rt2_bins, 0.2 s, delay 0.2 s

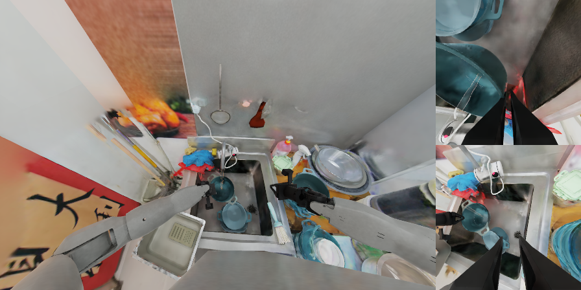R 388 -239 453, 56 28 -78, 16 -96 -22, 29. L 423 118 259, 25 -6 -97, -17 98 -11, 8. Base. Camera 161 57 1092, 62 0 -79, 1 -100 0

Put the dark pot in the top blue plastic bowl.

0 132 137 123 124 126 135 170 132 128 133 127 127 109 255 128 128 128
